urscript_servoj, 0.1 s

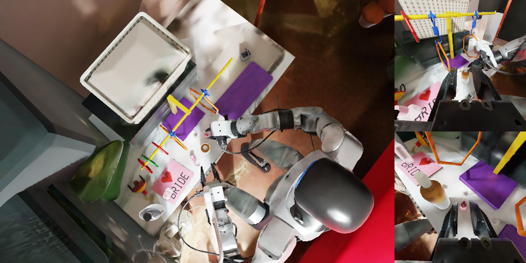R joints -27 -23 42 3 29 32 3, 302 1 43, 54 56 -63, 72 -69 -1, 19. L joints 21 63 -15 -39 -40 0 0, 234 101 168, 77 -59 -26, -60 -80 1, 24. Camera 246 141 1170, 8 -11 -99, -78 -63 0
servoj([-0.4780, -0.3981, 0.7376, 0.0534, 0.5050, 0.5648, 0.0541]) # right
rq_move(196) # right
servoj([0.3586, 1.0925, -0.2652, -0.6724, -0.7001, -0.0075, -0.0066]) # left
rq_move(180) # left

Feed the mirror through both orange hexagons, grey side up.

servoj([-0.4597, -0.4272, 0.7289, -0.0076, 0.5203, 0.5959, 0.0411]) # right
rq_move(194) # right
rq_move(181) # left
